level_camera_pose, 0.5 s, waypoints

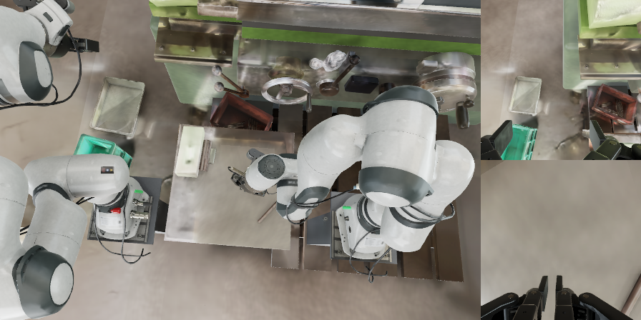R 27 1166 203, -18 98 1, 88 17 -45, 14. L -434 779 528, 4 88 48, 100 0 -8, 89. Camera 1242, 1 97 26, 100 -1 0
R507791301482598501588517455014 L392695382504588548600500492089

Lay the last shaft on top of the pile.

R526791276500600500572500430014
